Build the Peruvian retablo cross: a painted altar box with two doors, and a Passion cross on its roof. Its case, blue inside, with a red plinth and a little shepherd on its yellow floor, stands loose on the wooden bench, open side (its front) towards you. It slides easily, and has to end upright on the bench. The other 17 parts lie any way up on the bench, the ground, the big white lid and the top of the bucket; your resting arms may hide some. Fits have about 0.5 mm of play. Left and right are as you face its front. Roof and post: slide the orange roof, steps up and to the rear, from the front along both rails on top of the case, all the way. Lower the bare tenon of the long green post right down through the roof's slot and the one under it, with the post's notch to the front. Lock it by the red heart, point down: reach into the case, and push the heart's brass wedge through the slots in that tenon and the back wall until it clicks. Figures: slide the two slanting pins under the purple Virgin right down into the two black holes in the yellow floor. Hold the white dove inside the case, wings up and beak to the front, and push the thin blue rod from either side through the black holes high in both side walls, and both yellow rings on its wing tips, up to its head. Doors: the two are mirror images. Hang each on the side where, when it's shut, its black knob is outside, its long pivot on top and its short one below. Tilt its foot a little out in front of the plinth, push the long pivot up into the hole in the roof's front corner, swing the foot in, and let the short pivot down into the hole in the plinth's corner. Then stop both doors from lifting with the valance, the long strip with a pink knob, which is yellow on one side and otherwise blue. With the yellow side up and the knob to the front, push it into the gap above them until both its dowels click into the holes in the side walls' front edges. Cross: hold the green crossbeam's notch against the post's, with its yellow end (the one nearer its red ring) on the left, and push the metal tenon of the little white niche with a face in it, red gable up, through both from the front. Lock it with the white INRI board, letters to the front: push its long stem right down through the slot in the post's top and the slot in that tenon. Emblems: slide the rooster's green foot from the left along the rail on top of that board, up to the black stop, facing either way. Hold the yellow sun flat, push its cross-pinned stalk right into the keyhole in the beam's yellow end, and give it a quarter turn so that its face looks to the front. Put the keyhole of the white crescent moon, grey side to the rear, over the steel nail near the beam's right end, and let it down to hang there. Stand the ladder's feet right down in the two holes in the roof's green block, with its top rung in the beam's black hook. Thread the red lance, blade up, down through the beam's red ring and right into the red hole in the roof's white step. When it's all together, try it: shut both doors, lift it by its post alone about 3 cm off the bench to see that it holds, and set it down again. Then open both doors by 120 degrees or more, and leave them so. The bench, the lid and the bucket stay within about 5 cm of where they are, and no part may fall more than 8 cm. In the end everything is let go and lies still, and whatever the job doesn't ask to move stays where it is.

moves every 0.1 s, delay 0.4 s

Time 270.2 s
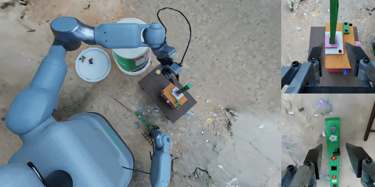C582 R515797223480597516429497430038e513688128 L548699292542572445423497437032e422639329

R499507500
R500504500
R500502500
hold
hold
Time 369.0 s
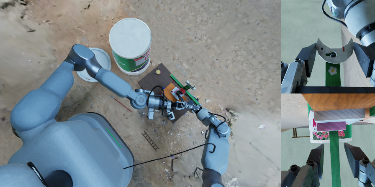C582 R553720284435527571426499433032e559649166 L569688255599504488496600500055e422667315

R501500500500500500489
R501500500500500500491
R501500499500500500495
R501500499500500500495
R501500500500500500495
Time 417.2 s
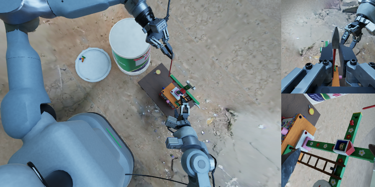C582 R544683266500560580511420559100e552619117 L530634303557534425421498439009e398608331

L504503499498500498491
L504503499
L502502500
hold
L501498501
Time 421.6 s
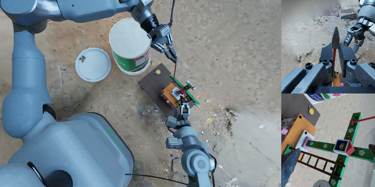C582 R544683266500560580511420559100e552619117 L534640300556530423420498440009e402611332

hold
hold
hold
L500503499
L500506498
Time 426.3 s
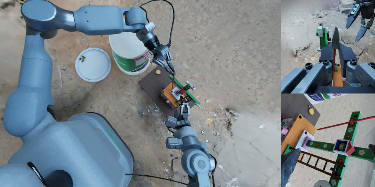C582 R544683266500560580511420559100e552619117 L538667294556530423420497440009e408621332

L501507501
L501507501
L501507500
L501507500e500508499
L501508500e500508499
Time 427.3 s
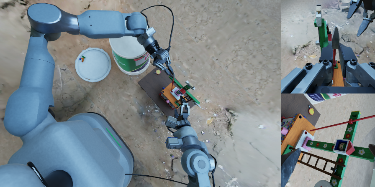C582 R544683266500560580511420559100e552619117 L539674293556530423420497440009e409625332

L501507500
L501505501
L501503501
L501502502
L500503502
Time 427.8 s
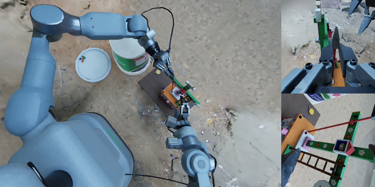C582 R544683266500560580511420559100e552619117 L540677293557530423420497440009e410626332

L500502502
hold
hold
hold
hold
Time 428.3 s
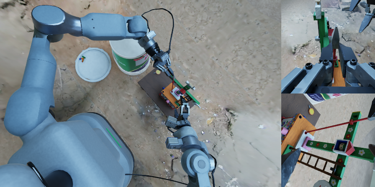C582 R544683266500560580511420559100e552619117 L540678292556530423420497440009e411626332

hold
hold
L499501499501499500491
L499502498502499499491
L498501498
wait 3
L499501500
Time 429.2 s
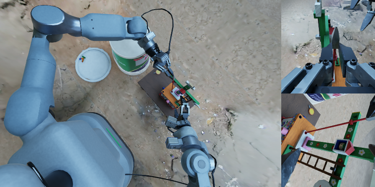C582 R544683266500560580511420559100e552619117 L540679292557531424421499439009e410626332

L500502500
L500502500
L500503500
L501504500
L501504500
L501504499
L501503499
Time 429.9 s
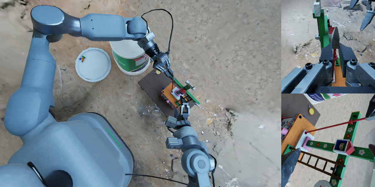C582 R544683266500560580511420559100e552619117 L540679292558531424421499439009e410627332

L501503499
L500503499
L500504499
L501504499
L501504499
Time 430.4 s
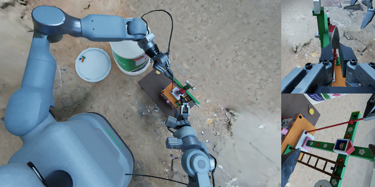C582 R544683266500560580511420559100e552619117 L540681292558531424421499439009e410627332

L500504499
L500504499
L500505499
L500504499
L500504499
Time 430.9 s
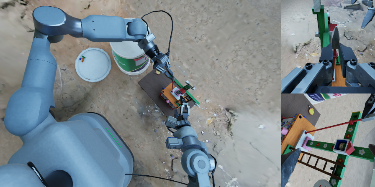C582 R544683266500560580511420559100e552619117 L540682292558531424421499439009e411627332

L500500500
hold
hold
hold
hold
L500500500500500500540
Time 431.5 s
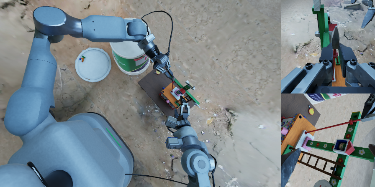C582 R544683266500560580511420559100e552619117 L540682292558531425421499439009e411628332

L500500500500500499540
L500500500500500499540
L500501500500500500525
L500500500500500500512
L500500500500500500505
hold
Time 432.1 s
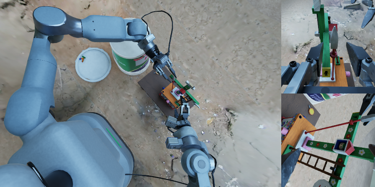C582 R544683266500560580511420559100e552619117 L540682292558531424421499439048e411628332

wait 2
L495498506
L491496512
L489497520501498502500
L490499521503496503500
L491507520505495507500
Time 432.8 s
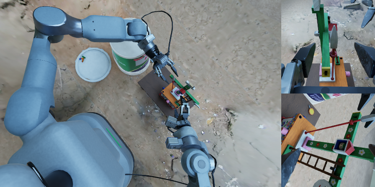C582 R544683266500560580511420559100e552619117 L540682292557531424420499439060e410627332

L491513517506494510500
L493517516507493511500
L494520516508492512500
L495523514508492513500e495498500
L495525514508493513500e498501500
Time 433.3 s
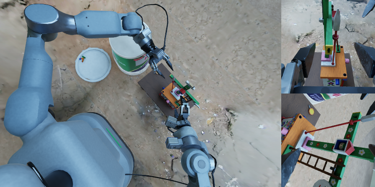C582 R544683266500560580511420559100e552619117 L534685302558542430425495434060e405624332

L496526514507493512500
L497528514508492512500
L499517506505496507500
L498517505504497506500
L497527512506494510500
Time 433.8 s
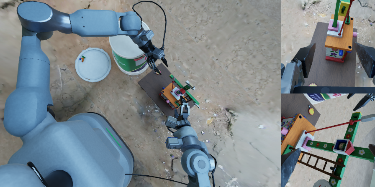C582 R544683266500560580511420559100e552619117 L531699311554565447438488422060e403622332

L498523508505496508500
L499523508505496507500
L497530513506494509500
L497529509505495509500
L497529509505495508500
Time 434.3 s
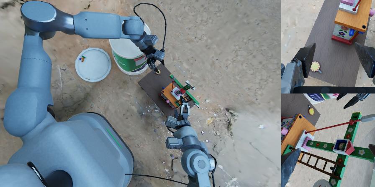C582 R544683266500560580511420559100e552619117 L529711316547578458447487416060e407622332

L497532512505495509500
L496533510505495509500
L497532511505495508500
L496533510505495509500
L496532510505495508500
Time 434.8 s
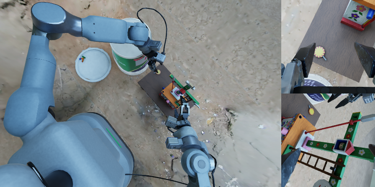C582 R544683266500560580511420559100e552619117 L528724321538587470456489411060e413623332

L499520506503497505500
L498516506502497504500e517495498
L499516506502497504500e519492498
L498516507503498504500
L499512507503498503500
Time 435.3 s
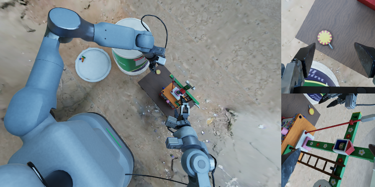C582 R544683266500560580511420559100e552619117 L526741326526595481466491406060e424627331

L499510505502498502500
L499509502501499502500e514492498
L499508502501499502500e516488497
L500506506503500502500
L500506506502499501500
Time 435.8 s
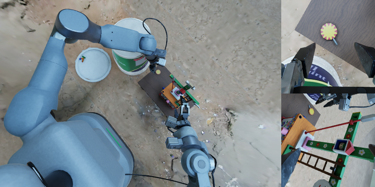C582 R544683266500560580511420559100e552619117 L525748329521597486470493405060e430626330

L500506503501499501500
L500505502e513490497
L501502501e512489497
L500499505
L500499503
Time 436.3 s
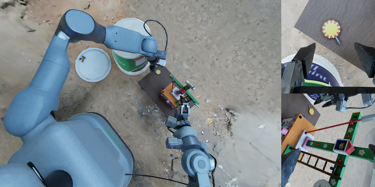C582 R544683266500560580511420559100e552619117 L525751330518598488472493404060e435624329

hold
hold
hold
L507509500500499500491
L512516498500500500491
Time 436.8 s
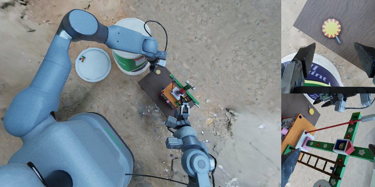C582 R544683266500560580511420559100e552619117 L525752330518598488472493404060e439623328

L511514497500500500494
L508512499e517502493
L507512500e518500493
L504512501
L503508503
L503507500
L502507499
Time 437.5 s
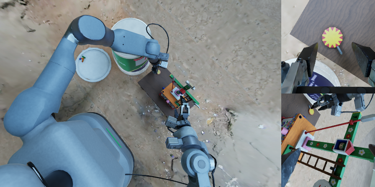C582 R544683266500560580511420559100e552619117 L529758328518598487472493404052e444626325

L502507498e511499495
L502507498e512498494
L502507501
L502505502
L501503500
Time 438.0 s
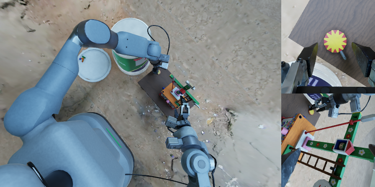C582 R544683266500560580511420559100e552619117 L530762329518598488473493404052e448627323

hold
hold
hold
hold
hold
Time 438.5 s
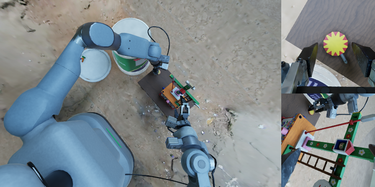C582 R544683266500560580511420559100e552619117 L531764329518598488472493404052e451627322

hold
L500501500
hold
L500501500
L500501500e507495497
L500502500e508495496
L499501503
L499500503
L501500502
L501500501
L500501501
Le507497497
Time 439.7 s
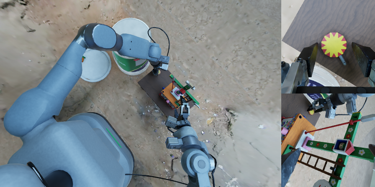C582 R544683266500560580511420559100e552619117 L531765328518598488472493404052e453627321

Le507497497
hold
L500500500
hold
hold
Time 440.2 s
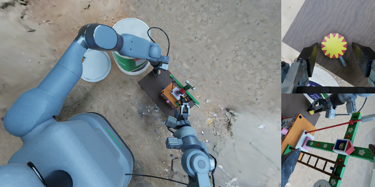C582 R544683266500560580511420559100e552619117 L531765328518598488472493404052e454626320

hold
L499500500500500500460
L498500500500500501460
L498500500499500501460
L499500500499500501464
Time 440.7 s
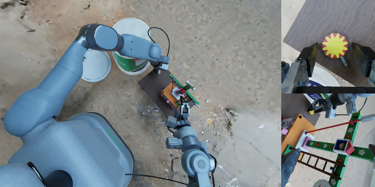C582 R544683266500560580511420559100e552619117 L531765328518598488472494404052e455626320

L499500502500500500464
L500500501500500500464
hold
R499500503503502503500 L499490501
R497499507505503505500 L499480501501500500490
